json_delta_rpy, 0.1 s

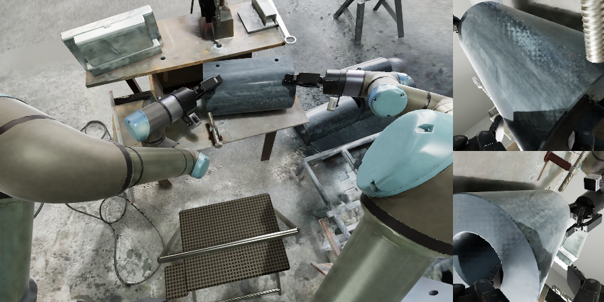R 774 -175 145, 24 95 -19, -56 29 77, 77. L 753 70 137, 78 -58 -25, 18 58 -79, 71. Camera 206 -56 730, 44 9 -89, 9 -99 -5

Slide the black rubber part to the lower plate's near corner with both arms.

{"right": {"position": {"x": 0.0, "y": -0.6, "z": -0.1}, "grip": 0.87}, "left": {"position": {"x": -0.9, "y": -2.5, "z": 0.9}, "rotation": {"roll": -0.1, "pitch": -0.1, "yaw": -0.1}, "grip": 0.80}}
